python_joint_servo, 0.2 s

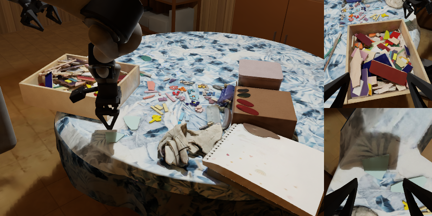R joints -62 53 -94 -120 -29 18 -57, 296 -107 65, 0 0 -100, 66 75 0, 70. L joints -47 101 -64 -104 52 -22 -60, 354 324 251, 26 -75 -61, -95 -32 -1, 89. Camera -146 -783 605, 59 61 -53, 72 -70 1
right.servo_j([-1.074, 0.929, -1.648, -2.090, -0.506, 0.316, -0.998])
right.gripper.move(0.070)
left.servo_j([-0.817, 1.758, -1.119, -1.811, 0.908, -0.380, -1.046])
left.gripper.move(0.089)

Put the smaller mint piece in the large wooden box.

right.servo_j([-1.045, 0.914, -1.658, -2.066, -0.521, 0.328, -0.980])
right.gripper.move(0.071)
